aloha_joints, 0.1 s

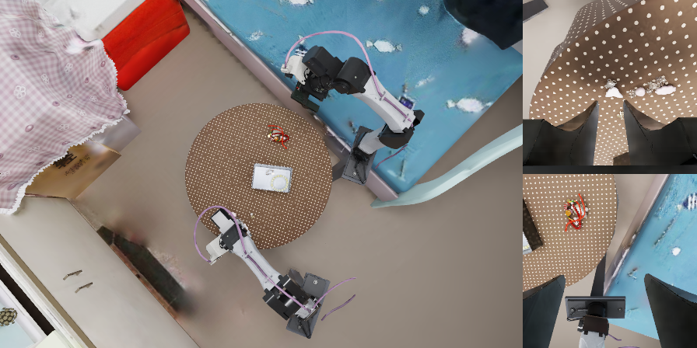R joints -11 85 110 -86 -6 -10, 279 -354 307, 48 2 -88, 1 -100 -1, 87. L joints -25 114 85 -60 -9 -85, 331 145 46, 7 13 -99, 87 -50 0, 27. Camera 272 69 1405, 5 -11 -99, -93 -36 -1
[-0.444, 1.990, 1.481, -1.052, -0.155, -1.486, 0.31, -0.194, 1.491, 1.921, -1.505, -0.106, -0.172, 1.00]

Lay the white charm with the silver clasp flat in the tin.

[-0.444, 1.981, 1.481, -1.052, -0.164, -1.485, 0.31, -0.194, 1.491, 1.921, -1.505, -0.106, -0.172, 1.00]
